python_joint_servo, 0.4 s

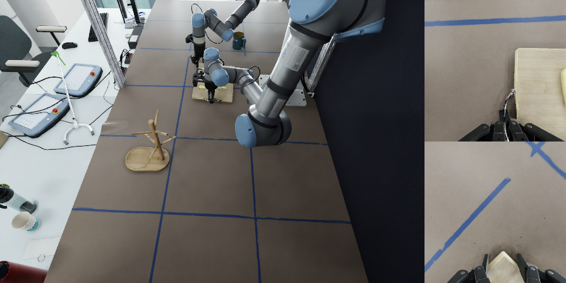R joints 38 -57 85 -82 115 108, 506 -206 21, 0 -1 -100, -74 -67 1, 54. L joints -30 -125 -91 -96 -110 -66, 420 138 26, 0 1 -100, -4 -100 -1, 6. Camera 379 1117 999, 2 -58 -82, -100 -4 0
right.servo_j([0.671, -0.989, 1.482, -1.435, 1.999, 1.882])
right.gripper.move(0.054)
left.servo_j([-0.515, -2.186, -1.596, -1.674, -1.913, -1.160])
left.gripper.move(0.006)

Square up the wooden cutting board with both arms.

right.servo_j([0.665, -0.976, 1.479, -1.430, 2.002, 1.876])
right.gripper.move(0.016)
left.servo_j([-0.509, -2.174, -1.609, -1.681, -1.905, -1.177])
left.gripper.move(0.000)
